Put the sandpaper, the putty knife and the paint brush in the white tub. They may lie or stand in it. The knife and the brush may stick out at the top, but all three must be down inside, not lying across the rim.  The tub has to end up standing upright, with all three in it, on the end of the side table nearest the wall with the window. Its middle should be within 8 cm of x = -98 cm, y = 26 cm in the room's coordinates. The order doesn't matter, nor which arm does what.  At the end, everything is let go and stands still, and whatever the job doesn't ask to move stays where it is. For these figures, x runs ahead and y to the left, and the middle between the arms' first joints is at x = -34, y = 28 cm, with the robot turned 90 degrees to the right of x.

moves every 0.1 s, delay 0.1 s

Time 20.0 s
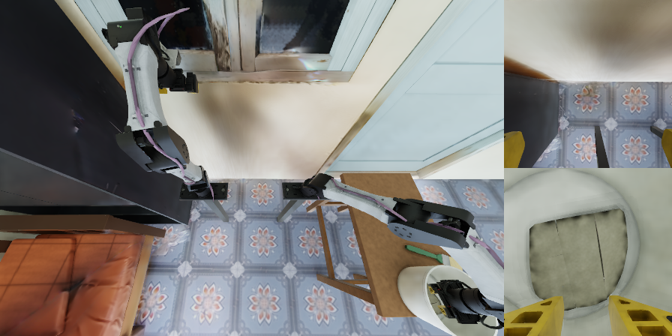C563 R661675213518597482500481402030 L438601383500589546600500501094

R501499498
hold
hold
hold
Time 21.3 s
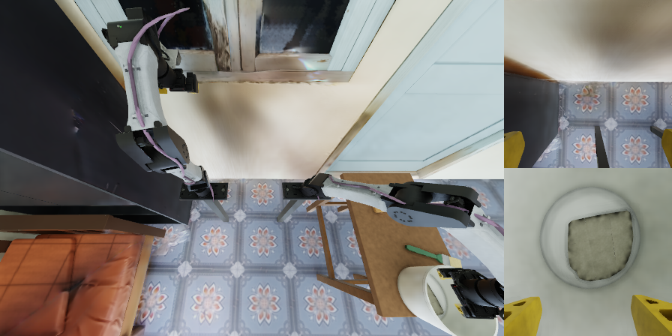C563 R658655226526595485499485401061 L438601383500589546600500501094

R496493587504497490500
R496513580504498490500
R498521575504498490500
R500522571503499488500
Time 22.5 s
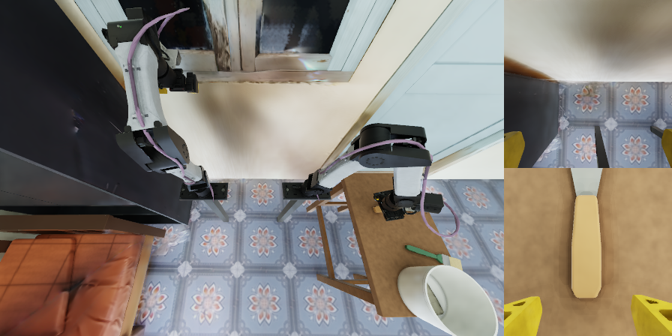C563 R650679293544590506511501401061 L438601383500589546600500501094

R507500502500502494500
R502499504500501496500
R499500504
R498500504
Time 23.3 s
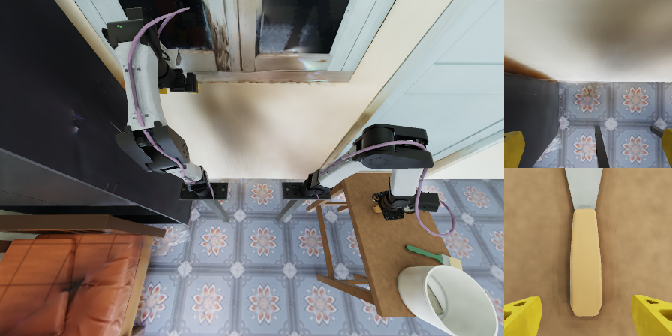C563 R652680294548588505509500400061 L438601383500589546600500501094

R501496500
R501496499
R501497499
hold
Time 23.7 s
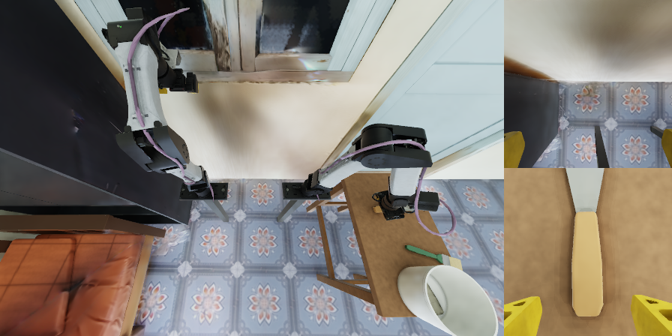C563 R652679294549587505509500400061 L438601383500589546600500501094

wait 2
R503505501
R507509503
R511522504
R513535504
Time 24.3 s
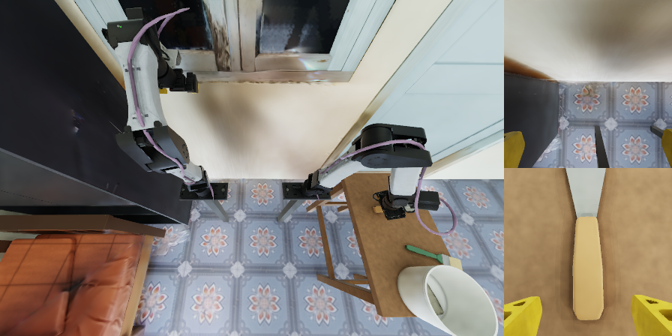C563 R653679295550586505510500400061 L438601383500589546600500501094

R512538501
R512532499
R512518496
R510511496
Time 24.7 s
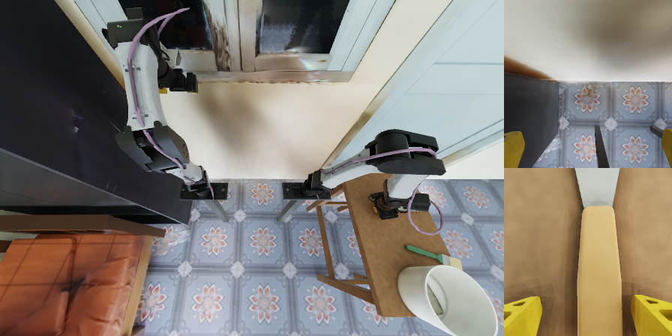C563 R655690297548587507510502401061 L438601383500589546600500501094

R508507496
R505506497
R503507497
R502507498
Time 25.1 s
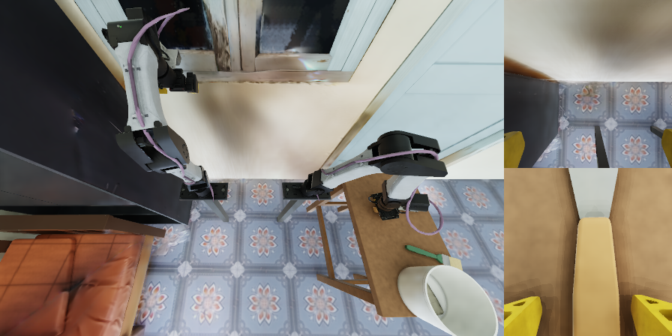C563 R657690296551586506510501401061 L438601383500589546600500501094

R501507498
R501508498
R501506498499500502460
R500504498499500502460
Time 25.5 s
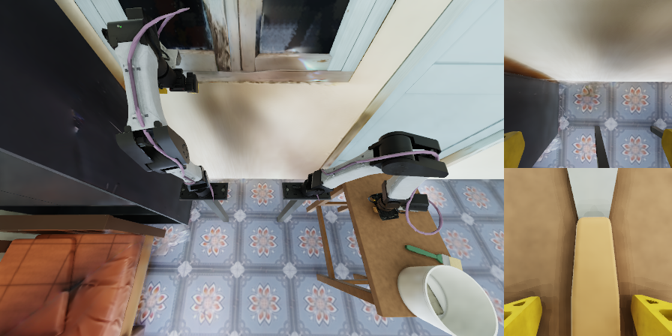C563 R657691296550586505510500400052 L438601383500589546600500501094

R498504500500500502460
R495504500500500502473
R495504500500500502473
R495504500500500502473
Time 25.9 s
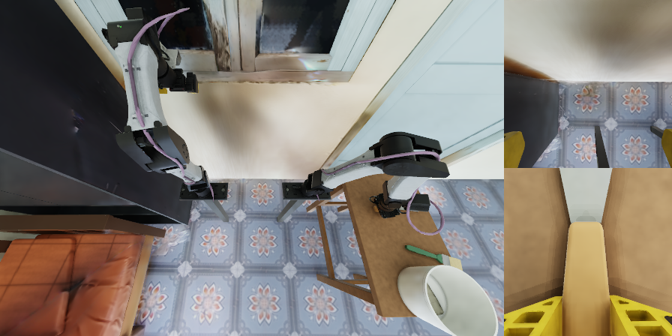C563 R658691295551586504510500400029 L438601383500589546600500501094

R496500500
R496496499
R496482488498499504490
R496468477497499505490
R493453457494497507490
R494440439490496506490
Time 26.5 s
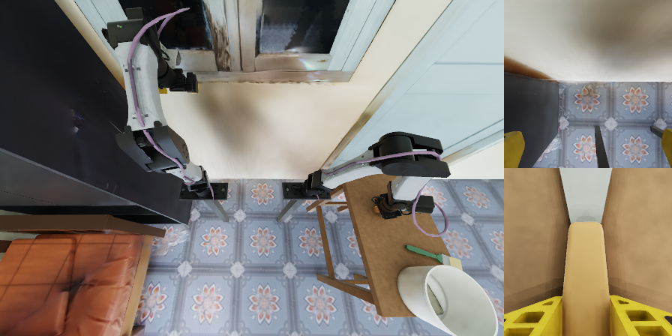C563 R657689292545589504510500400029 L438601383500589546600500501094

R493434431489493506490
R487435434489491508490
R482437440490489510490
R479437444490487511490
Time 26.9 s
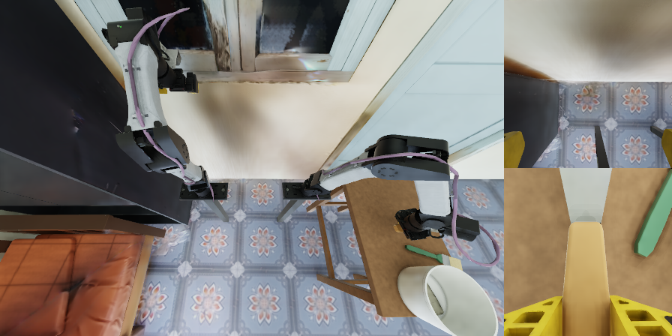C563 R657671269540591495510490401029 L438601383500589546600500501094

R480436444490487510490
R480439444490488510490
R478447443489489511490
R476453442489490512490
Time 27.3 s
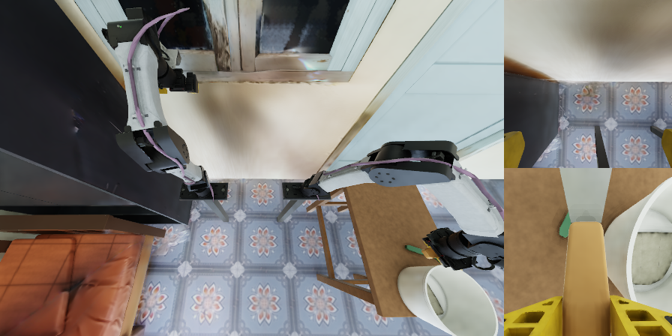C563 R655650247536592486518478404029 L438601383500589546600500501094

R472458439488490513490
R471460435486490513490
R472475444487490515490
R475488454489489517490
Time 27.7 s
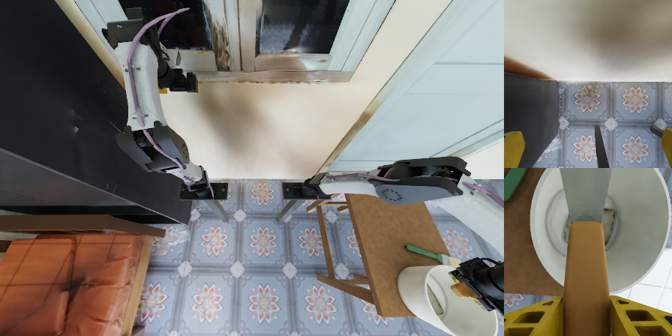C563 R649637224528593474526467409029 L438601383500589546600500501094

R483500473492489516490
R489505485495490514490
R493501495497493509490
R496493498497495504490
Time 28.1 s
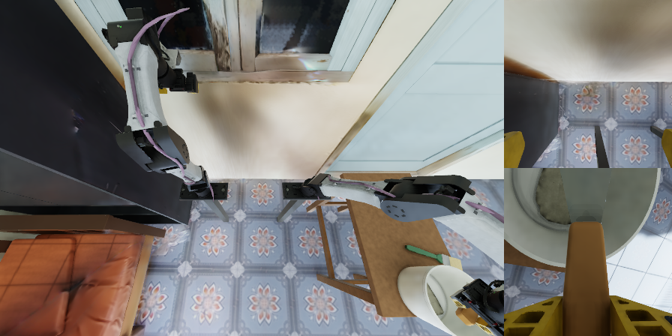C563 R644639214515594470538466414029 L438601383500589546600500501094

R499489499497497501490
R500488499497498499490
R501488500497498498490
R501488500498498498490
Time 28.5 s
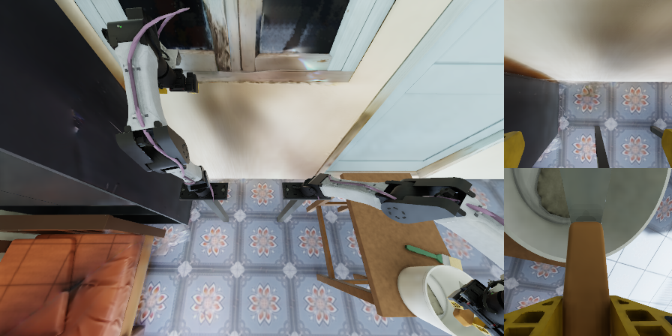C563 R643640213513594470540467415029 L438601383500589546600500501094

R501488500498498498490
R501488500498499498490
R501489500
R501491501
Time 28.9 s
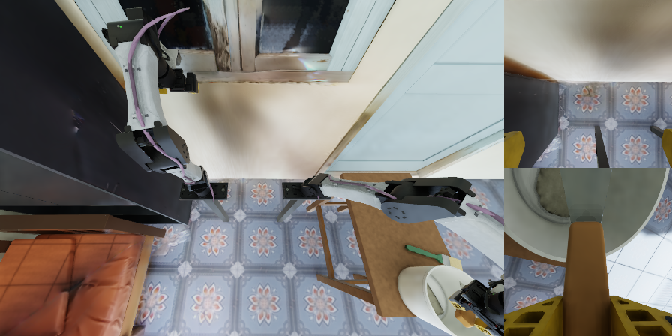C563 R643639213513594469542466416029 L438601383500589546600500501094

R500492501
R500493501
R500494501
R500496501
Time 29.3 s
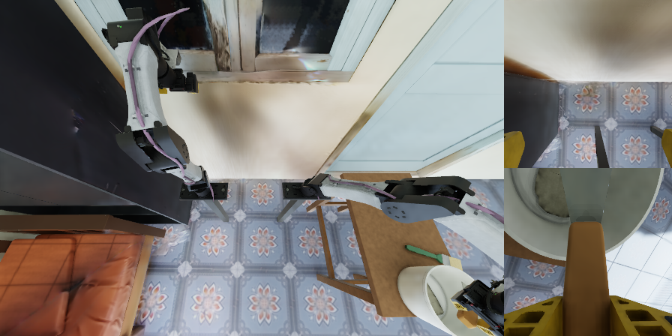C563 R643637213514594468541465416029 L438601383500589546600500501094

hold
hold
R501502500
hold
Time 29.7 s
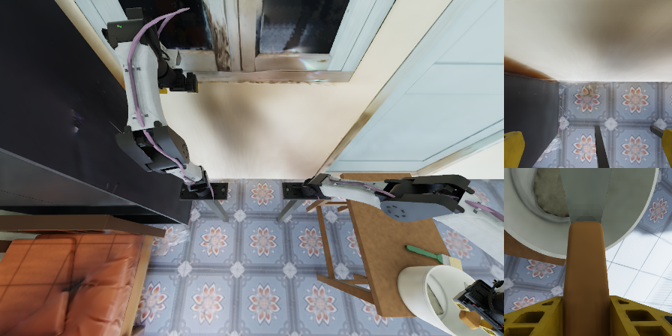C563 R643637213515594468541465416029 L438601383500589546600500501094

hold
R500502500
R500502500
hold
R500502500
R500502500
R502508496499498504490
R504514493497495507490
R514531489494489516490
R522551486492484525490
R526564487491482528490
R521565492492483529490
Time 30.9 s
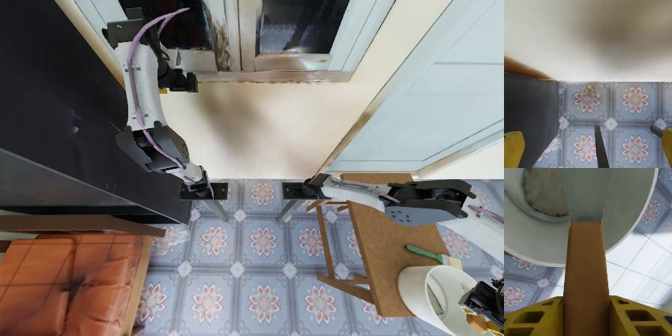C563 R651644211507593463557466426029 L438601383500589546600500501094

R510548493492488523490
R504530489492492515490
R498518488493496509490
R496515490495498507490
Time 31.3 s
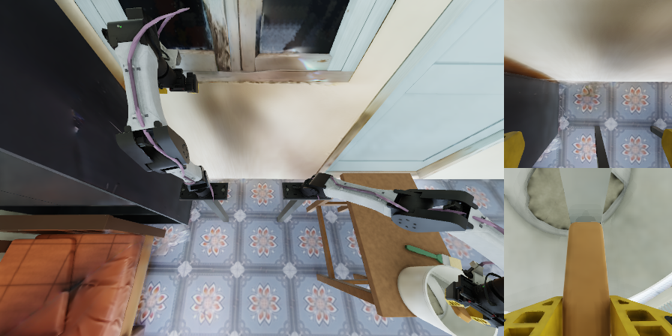C563 R656655212497591459570473434029 L438601383500589546600500501094

R494517493497500506490
R493515495499500506490
R493515495499501506520
R493514496499501505520
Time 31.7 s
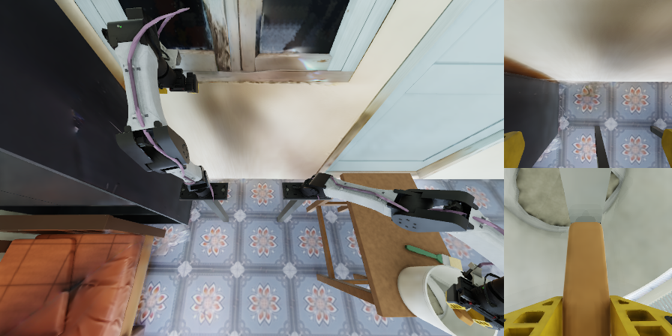C563 R656655210497590457571472436029 L438601383500589546600500501094

R493514496500501505518
R494514497500501505500
R495513499501500504500
R497511500501500503500
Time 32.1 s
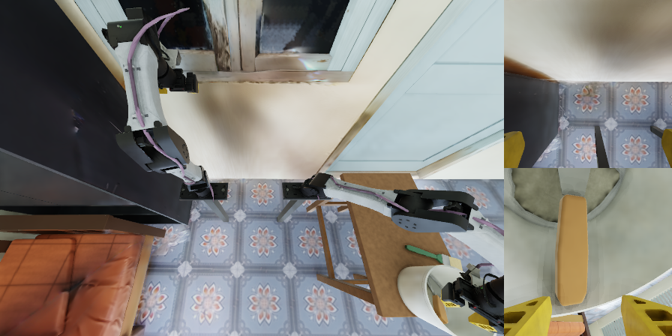C563 R655657209494589455572473436047 L438601383500589546600500501094

R498507501
R500503501
hold
hold
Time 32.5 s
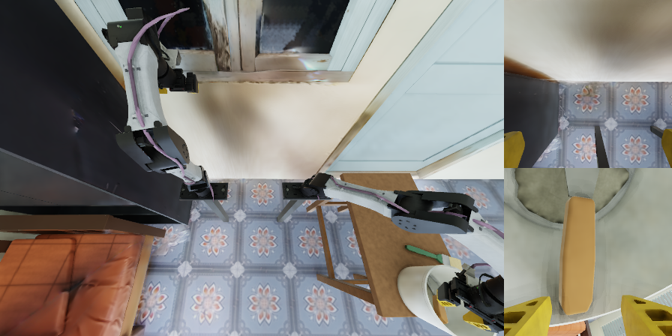C563 R654658209493589456572474436047 L438601383500589546600500501094

hold
R500496502501500500493
R500491503501500500493
R498482511504499500500
R496473517506498499500
R487471535512496498500
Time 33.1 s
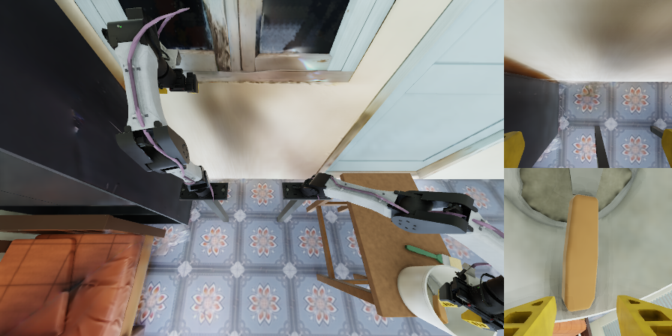C563 R654657210492590457573476436041 L438601383500589546600500501094

R480470552517493496500
R478472558518492495500
R483473554516492493500
R493481538511494492500
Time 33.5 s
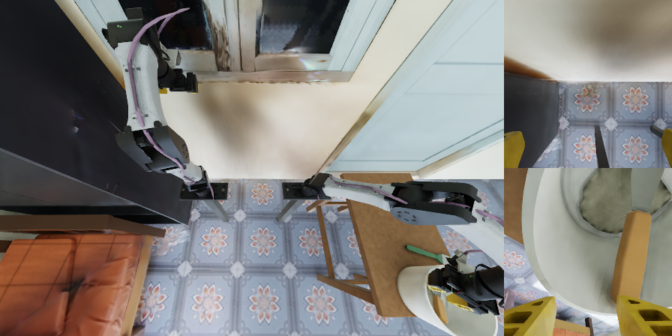C563 R647655222492595471576487436041 L438601383500589546600500501094

R499493528508495494500
R504494517505497495500
R506490511502497495500
R507484506500498494500
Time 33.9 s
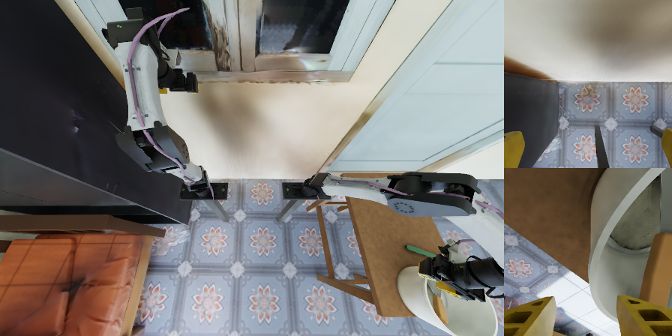C563 R644656230494598479578492438041 L438601383500589546600500501094

R506484506500499495500
R504483506500499495500
R504483506500499495500
R503484505500499496500
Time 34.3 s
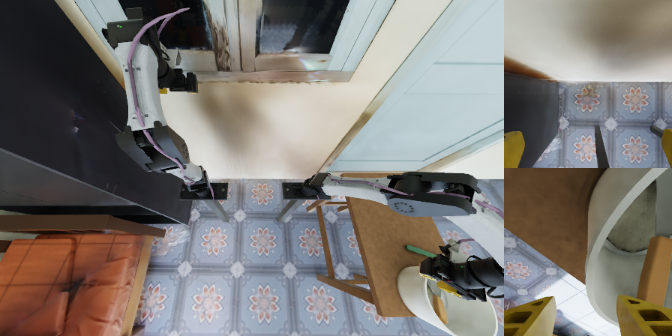C563 R645655230496598479578490438041 L438601383500589546600500501094

R502488504500499497500
R501495503
hold
R499502501
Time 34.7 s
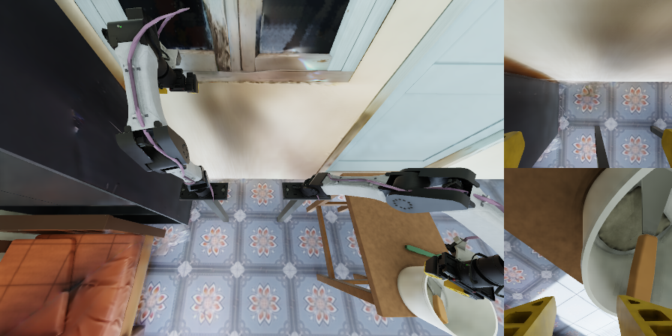C563 R646651231500598479578487439041 L438601383500589546600500501094

hold
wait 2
R500506499
R499511498
R499522497
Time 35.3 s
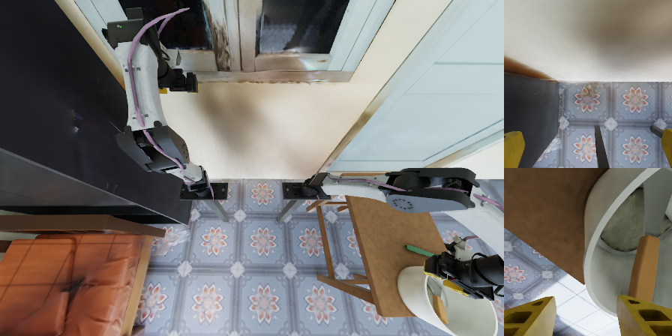C563 R646652231499598479578488439041 L438601383500589546600500501094

R500532495
R501537493
R503539490
R503535490
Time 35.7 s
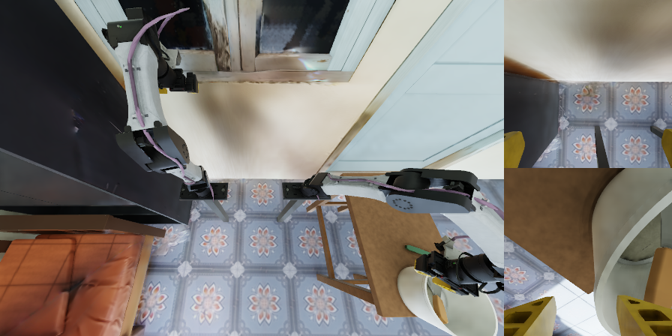C563 R645659232498598480579489439041 L438601383500589546600500501094

R503532490
R503526492
R502523493
R500519495
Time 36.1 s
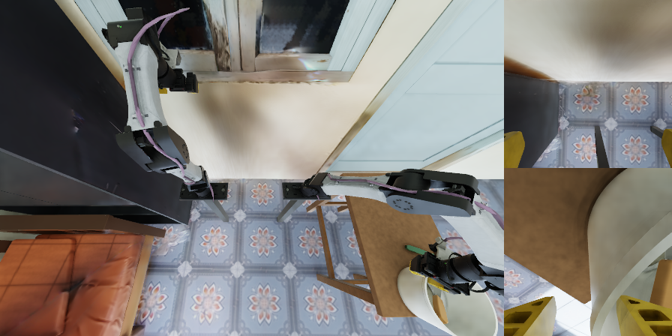C563 R646665231500598479579487440041 L438601383500589546600500501094

R498517496
R497516497
R497516498
R497516498
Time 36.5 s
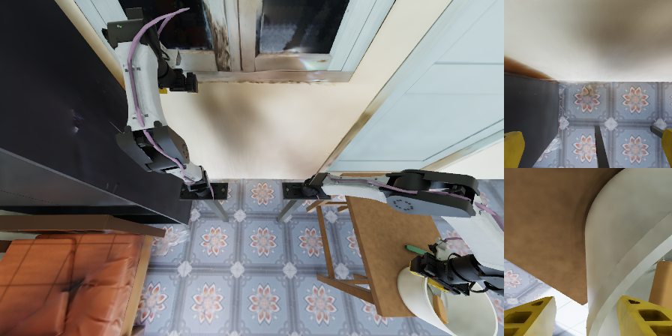C563 R647665231501598478579486440041 L438601383500589546600500501094

R496515498
R497509498501501501460
R498503498500501500460
R500499499500500500482
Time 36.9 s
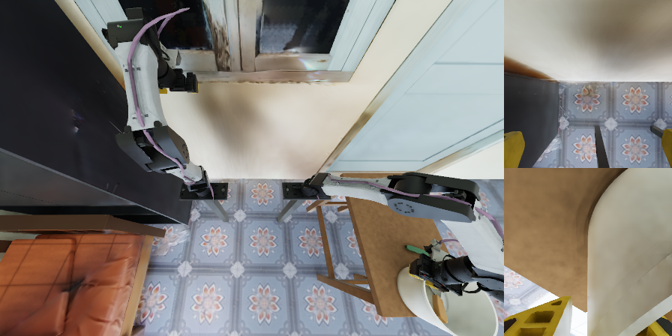C563 R646670230499598480579488440005 L438601383500589546600500501094

R500498501
R500498500
R501498500
R501495500
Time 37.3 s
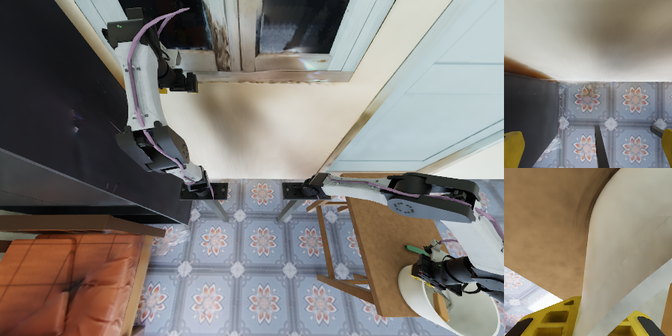C563 R646670230499598480579488440005 L438601383500589546600500501094

R501492500
R500480502
R501467503
R503456516
R505448528497501497497
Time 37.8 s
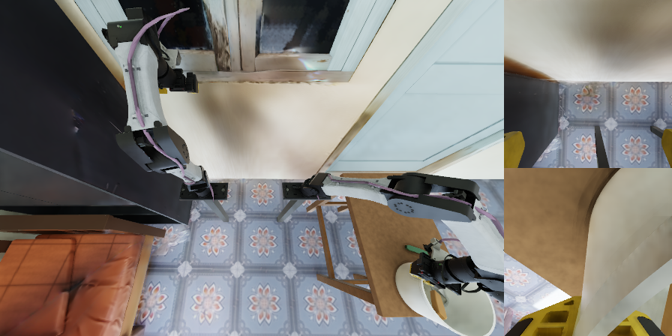C563 R644667232496598483579493439005 L438601383500589546600500501094

R506451549496501496497
R506454564496501496497
R503465572496502496497
R502475571496503496497
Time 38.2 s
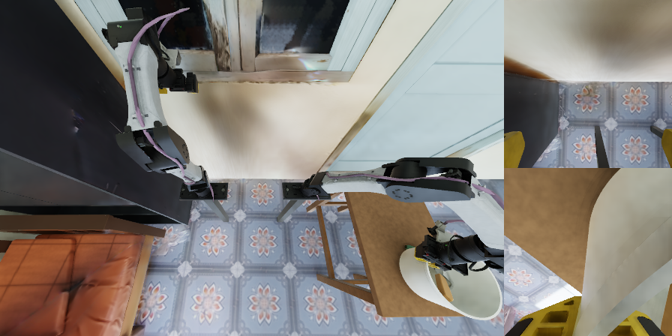C563 R646658248497598483581493441005 L438601383500589546600500501094

R501482568496505496497
R502484565495506496497
R503484565495506495497
R503484565495506494497
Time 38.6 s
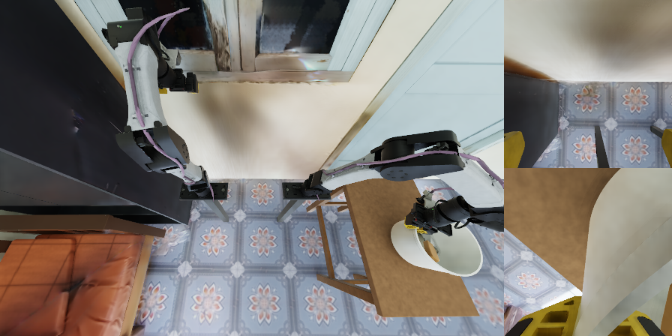C563 R647657273495599484582495443005 L438601383500589546600500501094

R502485566495507494497
R502486565496507494497
R501488565496508494497
R500490565496508495497
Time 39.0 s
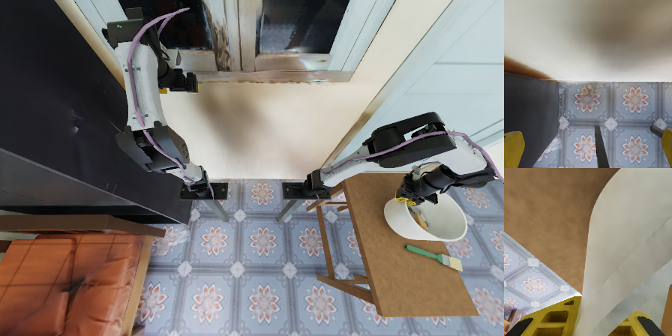C563 R648657300496598482583493444005 L438601383500589546600500501094

R499494565497508495497
R500498564497508495497
R502505550497508496497
R504511538498507496497
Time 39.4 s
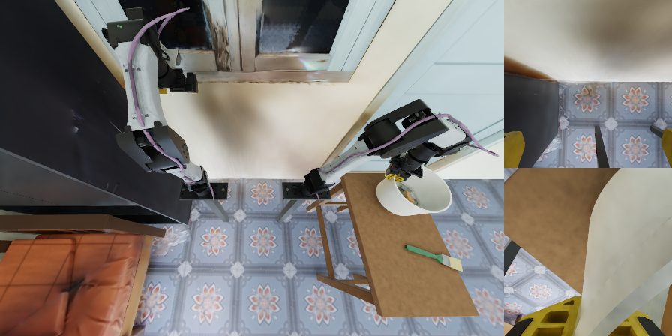C563 R647658322497598481582492444005 L438601383500589546600500501094

R506510520498507496497
R508505509499506495497
R507500503499505495497
R506498501499503495497
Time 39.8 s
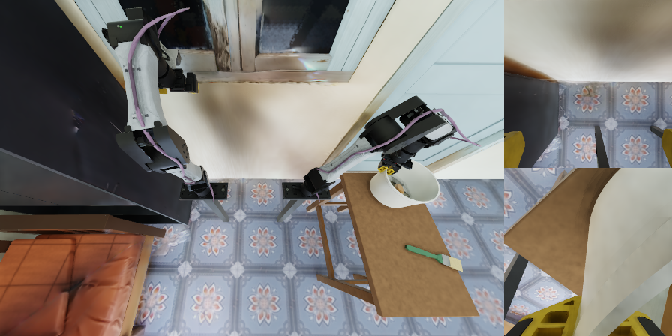C563 R647662328496598480580491441005 L438601383500589546600500501094

R505497499499503496497
R504497498499502497497
R503497498498502497497
R502497499498501497497
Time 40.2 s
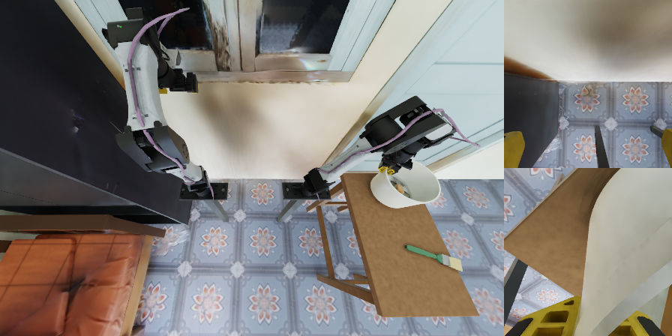C563 R648662328497598481579490440005 L438601383500589546600500501094

R502497499498501498497
R502497498
R502497498
R502497499
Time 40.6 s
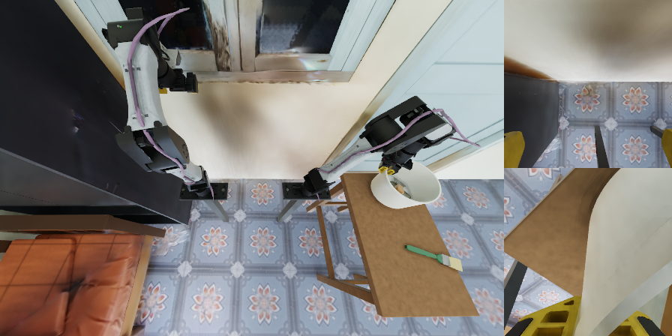C563 R648662328498598480578489439005 L438601383500589546600500501094

R501497500
R501497500
R501497501
R501497500
